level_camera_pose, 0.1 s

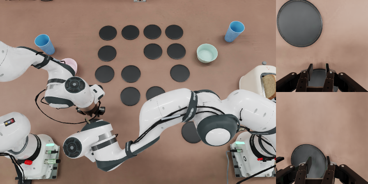R -229 1015 146, 1 97 23, -4 23 -97, 42. L -244 1004 258, 0 100 -6, 100 0 -1, 36. Camera 1032, -1 93 36, 100 2 0
R443754286501597523496523403042 L439751315500600494600500499036

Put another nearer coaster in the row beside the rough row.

R442751285501598520499520402042
